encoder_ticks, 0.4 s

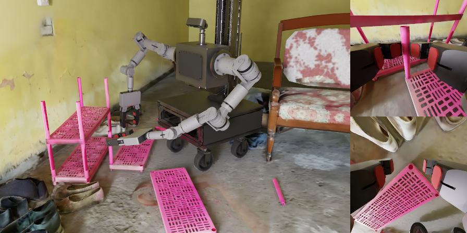R joints -64 -6 24 -104 81 48 97, 222 -658 96, 5 -5 -100, -99 -11 -4, 106. L joints 48 100 2 -33 -40 -19 -10, 577 -194 224, 48 -84 -26, -87 -48 -7, 2. Camera 1239 1547 1042, -52 -78 -34, -83 56 0
1319,1981,2326,870,2971,2594,3151,106,2597,3191,2070,1675,1595,1831,1932,2

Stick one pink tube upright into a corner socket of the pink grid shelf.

1319,1981,2326,870,2971,2594,3151,106,2598,3201,2092,1709,1590,1801,1918,0
